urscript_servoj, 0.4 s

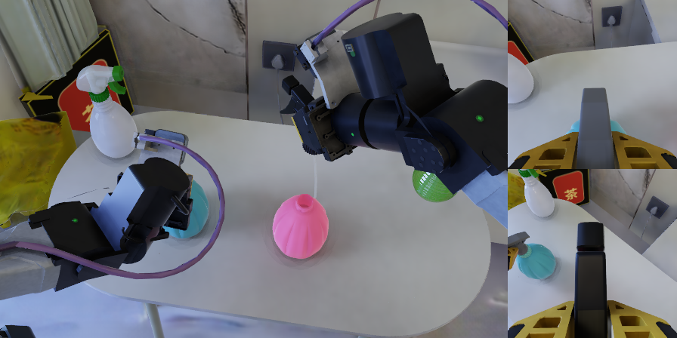R joints 40 79 89 -52 1 1, 291 -70 323, 58 46 -68, 63 -78 0, 16. L joints -49 68 40 -14 -35 -23, 281 127 172, 83 -10 -54, -15 -99 -6, 16. Camera -107 -22 819, 53 3 -85, 6 -100 0
servoj([0.6957, 1.3769, 1.5489, -0.9139, 0.0149, 0.0096]) # right
rq_move(210) # right
servoj([-0.8598, 1.1817, 0.7015, -0.2382, -0.6054, -0.3930]) # left
rq_move(210) # left

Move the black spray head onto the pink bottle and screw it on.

servoj([0.7157, 1.4001, 1.5811, -0.9220, 0.0219, 0.0160]) # right
rq_move(254) # right
servoj([-0.8625, 1.1753, 0.6989, -0.2428, -0.6041, -0.3891]) # left
rq_move(132) # left
